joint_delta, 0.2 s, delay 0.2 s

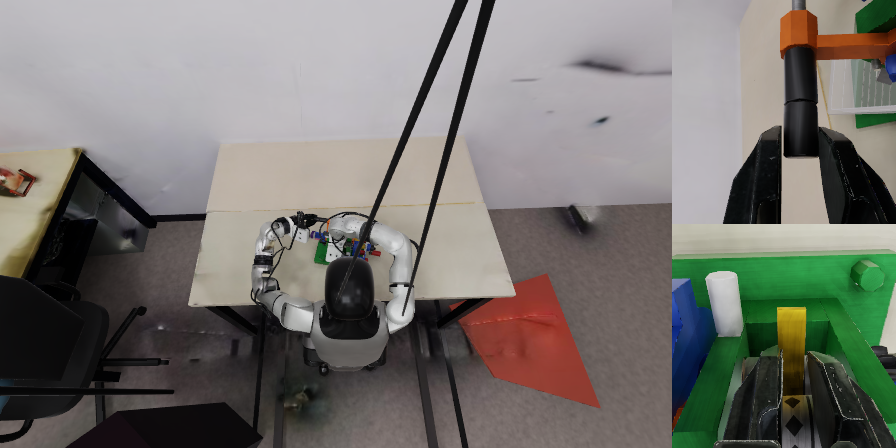R joints -112 -24 97 19 17 -16 73, 285 33 122, 4 -1 -100, 18 98 0, 12. L joints -43 49 -4 19 1 -36 -63, 366 121 187, 49 -79 -36, -50 8 -86, 17. Camera -179 24 1119, 49 2 -87, 1 -100 -1

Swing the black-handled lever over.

R500500500500500500500488 L536523520441471517492483
